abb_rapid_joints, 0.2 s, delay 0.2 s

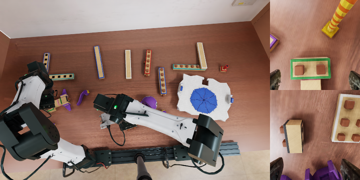R joints 61 109 88 -68 3 -42, 176 68 108, 5 -1 -100, 97 24 5, 69. L joints 24 106 72 -51 -30 -80, 284 472 78, -14 49 -86, 96 27 0, 77. Camera 72 31 786, 32 -2 -95, -7 -100 0
T_ROB_R: MoveAbsJ [61.5,108.8,88.3,-68.0,2.9,-41.7], vmax, fine, tool0;
T_ROB_R: g_MoveTo 68.8;
T_ROB_L: MoveAbsJ [24.4,106.0,72.1,-50.6,-30.2,-80.1], vmax, fine, tool0;
T_ROB_L: g_MoveTo 77.5;

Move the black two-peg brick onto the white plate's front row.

T_ROB_R: MoveAbsJ [63.2,103.0,77.6,-63.1,-1.1,-39.2], vmax, fine, tool0;
T_ROB_R: g_MoveTo 68.7;
T_ROB_L: MoveAbsJ [24.2,106.0,71.2,-50.1,-29.7,-80.5], vmax, fine, tool0;
T_ROB_L: g_MoveTo 78.3;
